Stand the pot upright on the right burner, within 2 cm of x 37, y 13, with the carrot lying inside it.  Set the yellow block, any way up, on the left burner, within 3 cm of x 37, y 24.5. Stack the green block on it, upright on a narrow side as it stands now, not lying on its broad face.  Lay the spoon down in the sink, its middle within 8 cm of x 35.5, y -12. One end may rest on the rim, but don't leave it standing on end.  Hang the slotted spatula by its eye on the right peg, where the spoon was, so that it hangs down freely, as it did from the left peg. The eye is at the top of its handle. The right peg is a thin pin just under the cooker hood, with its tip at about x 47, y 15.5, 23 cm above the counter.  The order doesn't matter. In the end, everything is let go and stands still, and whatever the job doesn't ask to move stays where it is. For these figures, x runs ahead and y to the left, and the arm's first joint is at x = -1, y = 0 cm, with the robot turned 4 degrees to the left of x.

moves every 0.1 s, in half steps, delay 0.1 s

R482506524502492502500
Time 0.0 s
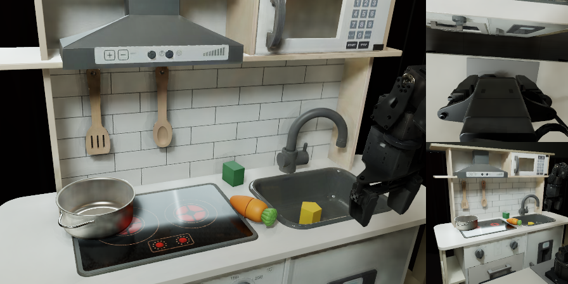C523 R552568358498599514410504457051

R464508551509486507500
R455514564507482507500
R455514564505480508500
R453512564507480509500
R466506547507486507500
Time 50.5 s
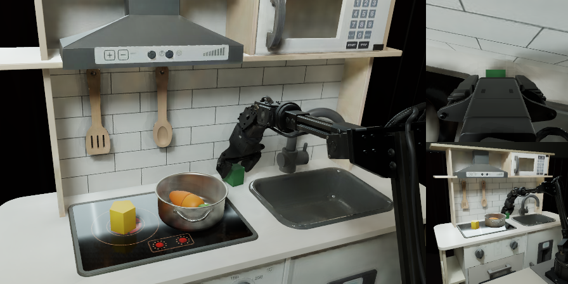C523 R514595436475589539416500446043

R496500498500500500478
R496500498500500500490
R496502498500500500490
R496502498500500500490
R496478498
R496454498
R496444498
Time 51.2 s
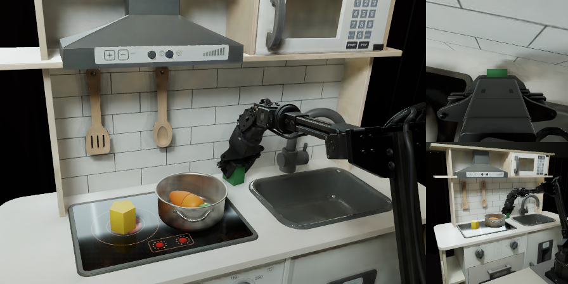C523 R514594436475589539416500445026

R498448498
R498468496
R498484496
R497494494
R497494494
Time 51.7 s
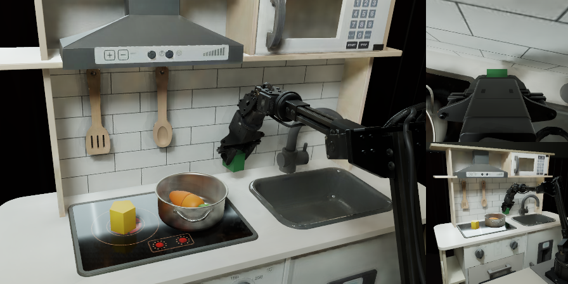C523 R514588437474588539416500445026

R497492494
R497494494
R497494494
R498492496
R498492496
R497494494
R497494494
R498492496
R497492494
R497494494
R498494496
R497494494
R497494494
R497494494
R498492496
R498492496
R497494494
R497494494
R500492496
R497492494
R497492494
R491472485500498498490
R484452475500496498490
R468446459502492500490
R457452441504488502490
R456460435502488500490
R456464433502488498490
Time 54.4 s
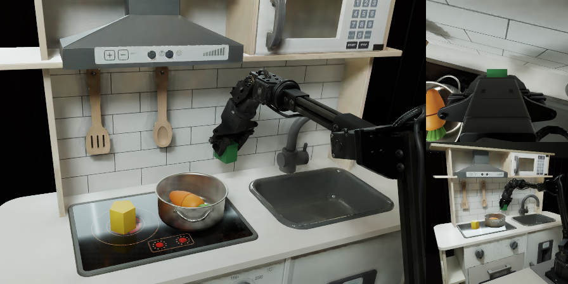C523 R508580430471588537419499441026

R454464434502486498490
R454466434502486498490
R452472436502486498490
R448478436502486498490
R446482434502486498490
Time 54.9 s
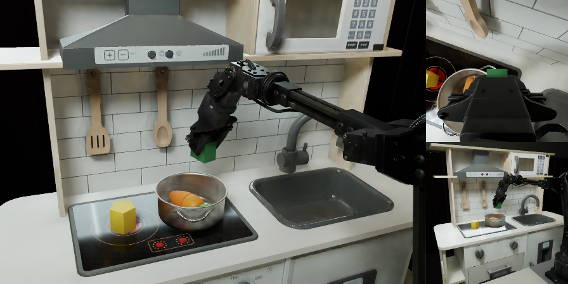C523 R497574416467588534426499433026

R443492439500486498490
R439498443500486498490
R439502445502486498490
R437510447502486498490
R434516453502486498490
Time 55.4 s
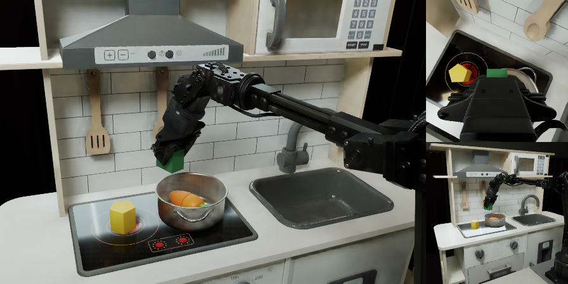C523 R484573403464588530434499425026

R434520455500486496490
R436524459500486496490
R447522466502488498490
R455520472502492500490
R466514479502494500490
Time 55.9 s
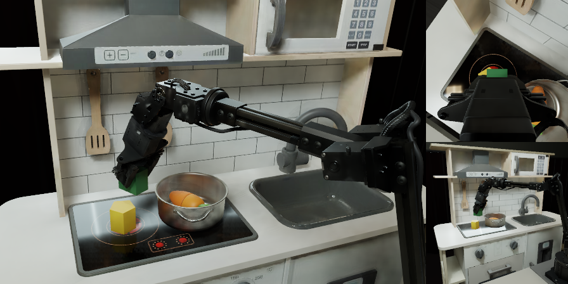C523 R471579394463589525442498419026

R479516486
R489518493
R496518496
R498516496
R498516496
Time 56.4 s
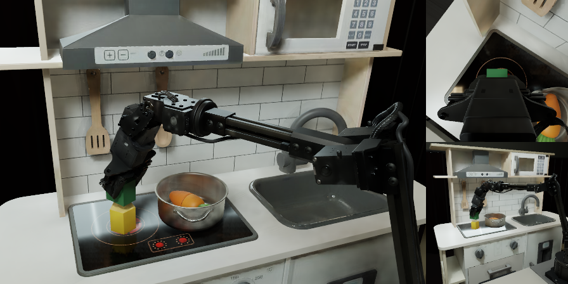C523 R467582392461589525444498417026

R498514496
R500516496
R498512496
R498506496
R500506496
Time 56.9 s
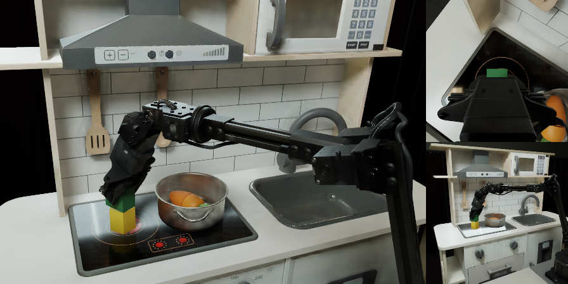C523 R467585392461588525443498418026

R500504496502500498521
R500504496502500498521
R500504496502500498515
R500502496
R500502496
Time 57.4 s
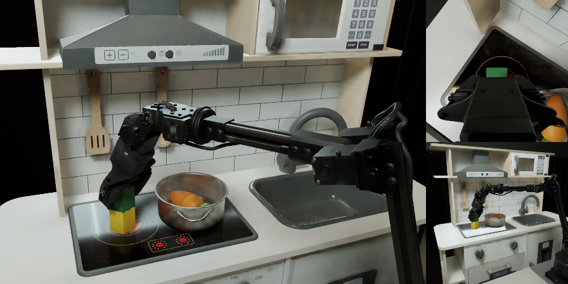C523 R467586392461589525443498418045

R498500496
R498500496
R498500496
hold
R498500496
R498500496
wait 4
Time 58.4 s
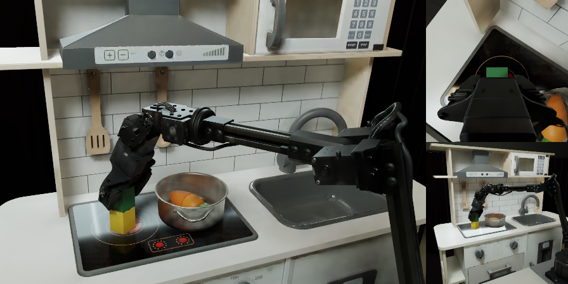C523 R467586392461589525443499418046

hold
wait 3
R508474495
R513448491
R522426496506504505500
R528408500513508511500
